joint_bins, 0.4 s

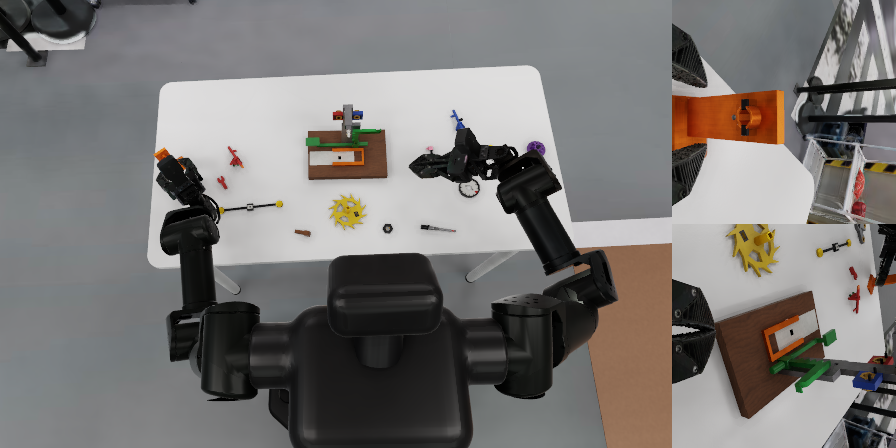R joints -24 -44 28 -90 -19 20 57, 499 -154 95, 24 78 -58, 95 -31 -2, 0. L joints -6 23 8 -87 38 26 34, 545 533 29, 68 53 -50, 62 -79 -1, 50. Camera -24 57 1250, 30 0 -95, -2 -100 -1

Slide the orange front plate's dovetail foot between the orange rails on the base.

128 128 128 128 128 128 128 0 126 128 128 131 128 127 128 134
